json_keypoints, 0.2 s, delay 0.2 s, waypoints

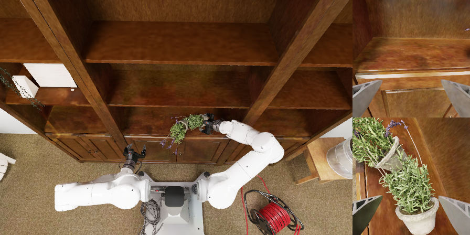R 521 -206 124, 53 51 -68, 85 -27 45, 87. L 361 255 70, 92 -15 -36, -14 -99 6, 86. Camera -148 -3 1350, 50 -1 -86, 0 -100 1
{"right": {"points": [457.8, -267.6, 205.7, 475.7, -191.8, 100.0, 566.2, -220.8, 148.3]}, "left": {"points": [250.2, 273.1, 113.1, 353.7, 202.8, 73.5, 368.2, 307.8, 67.3]}}

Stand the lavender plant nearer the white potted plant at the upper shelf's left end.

{"right": {"points": [477.2, -266.9, 200.0, 491.6, -204.4, 85.4, 581.9, -213.8, 141.2]}}
